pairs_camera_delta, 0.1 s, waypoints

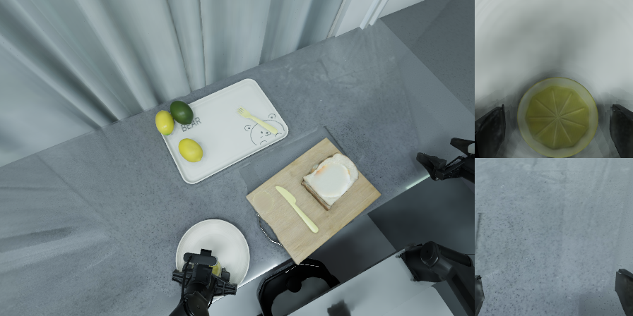R 517 -21 659, -31 -51 80, 93 -36 13, 99. L -75 297 682, 8 2 100, 98 17 -8, 71. Camera 763, 0 -35 -94

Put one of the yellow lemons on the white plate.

R: position x=+0 y=+0 z=-1 rotation rx=-0.6 ry=-0.2 rz=-0.6 grip=+1 | L: position x=-10 y=-56 z=-36 rotation rx=-2.9 ry=-1.1 rz=-4.3 grip=-1
